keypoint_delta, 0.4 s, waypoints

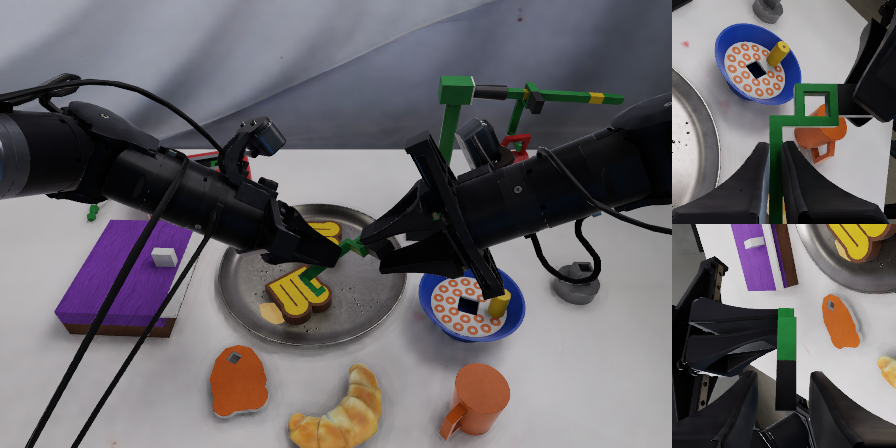R 41 298 289, -85 52 8, 49 83 -25, 28. L -17 327 311, 82 58 5, 38 -48 -79, 6. Camera 497, -1 68 73, 100 1 0

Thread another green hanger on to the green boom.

R499503500498496505502503501 L500500500498503505502497495
